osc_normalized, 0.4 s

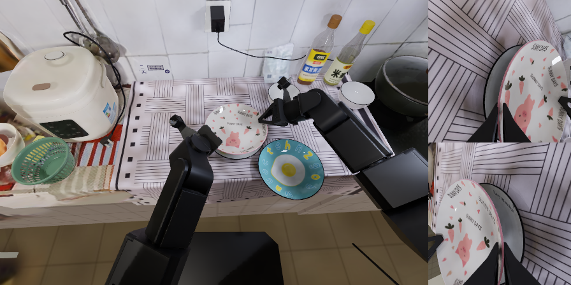R 583 -127 72, 21 65 -73, 25 -75 -61, 5. L 508 41 74, 64 -27 -72, 41 -68 61, 4. Base. Camera 219 27 572, 49 0 -87, 0 -100 -1

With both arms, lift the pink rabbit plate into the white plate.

[0.009, -0.034, -0.071, 0.000, -0.001, 0.009, 1.00, 0.003, -0.031, -0.074, -0.005, 0.003, 0.012, 1.00, 0.000, 0.000, 0.000]
